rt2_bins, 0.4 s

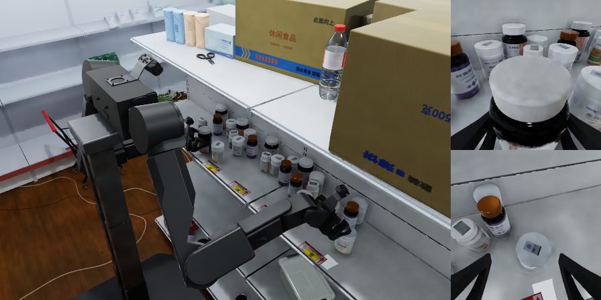R 400 -542 119, 76 -24 -60, -29 -96 1, 79. L 381 157 55, 92 -35 -20, -35 -94 1, 62. Camera -298 -921 870, 49 67 -56, 81 -59 0

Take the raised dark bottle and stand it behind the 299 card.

0 131 120 123 128 127 122 50 128 128 128 128 128 128 200
